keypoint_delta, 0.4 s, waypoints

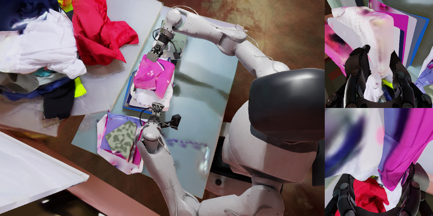R -60 957 543, -48 45 -75, -15 -89 -43, 89. L -32 983 291, 11 63 76, -22 77 -60, 33. Camera 1172, -1 96 28, 100 1 0

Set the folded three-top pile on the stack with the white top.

R498509496501495495505502501 L499505502503490509499505495
